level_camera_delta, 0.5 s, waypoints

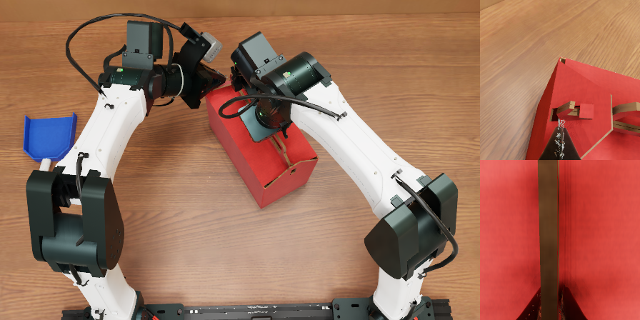R 44 728 331, -11 98 19, 87 0 50, 5. L -41 720 425, 74 57 35, 57 -27 -78, 0. Camera 910, 0 94 33, 100 0 0

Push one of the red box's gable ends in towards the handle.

R500500500500500500495 L512499481500501499500
